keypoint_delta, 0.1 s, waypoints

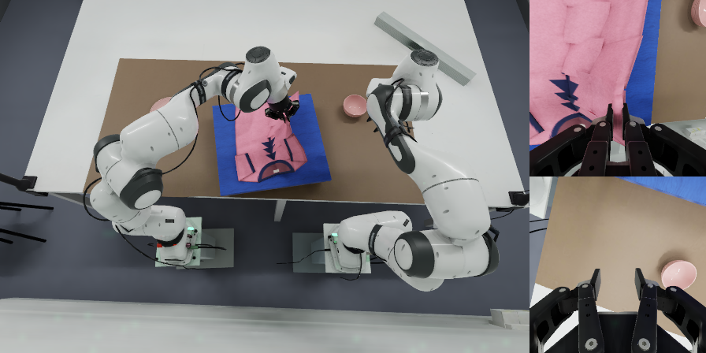R 411 878 515, 0 100 0, -40 0 92, 47. L 81 891 548, 30 95 -1, 95 -30 10, 12. Camera 1179, 0 94 33, 100 0 0

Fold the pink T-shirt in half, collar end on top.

R500500500498500504502500496 L412497482522486511547485513
